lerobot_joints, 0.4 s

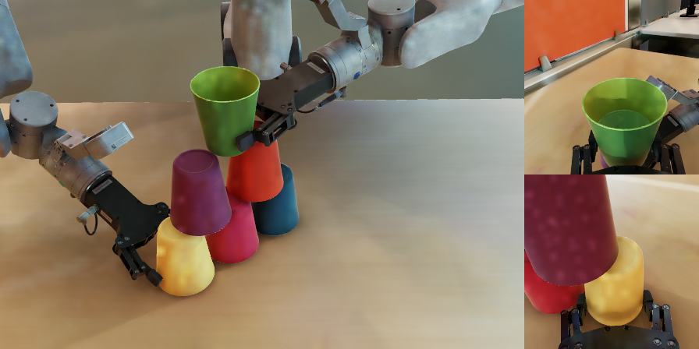R joints 64 53 -109 -79 71 -17 17, 506 -134 20, 53 73 -43, 81 -58 0, 68. L joints -50 46 77 -109 -60 3 4, 461 -48 195, 55 -81 -17, -83 -56 0, 61. Camera 985 -29 556, -77 2 -64, 3 100 0
{"right_j1.pos": 63.9, "right_j2.pos": 53.0, "right_j3.pos": -108.7, "right_j4.pos": -79.5, "right_j5.pos": 70.6, "right_j6.pos": -17.4, "right_j7.pos": 16.9, "right_grip.pos": 96, "left_j1.pos": -49.8, "left_j2.pos": 46.2, "left_j3.pos": 77.1, "left_j4.pos": -108.5, "left_j5.pos": -59.9, "left_j6.pos": 2.6, "left_j7.pos": 4.0, "left_grip.pos": 87}

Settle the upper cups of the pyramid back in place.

{"right_j1.pos": 63.7, "right_j2.pos": 54.0, "right_j3.pos": -108.9, "right_j4.pos": -80.3, "right_j5.pos": 70.4, "right_j6.pos": -17.8, "right_j7.pos": 16.7, "right_grip.pos": 100, "left_j1.pos": -49.8, "left_j2.pos": 46.2, "left_j3.pos": 77.1, "left_j4.pos": -108.5, "left_j5.pos": -59.9, "left_j6.pos": 2.6, "left_j7.pos": 4.0, "left_grip.pos": 72}
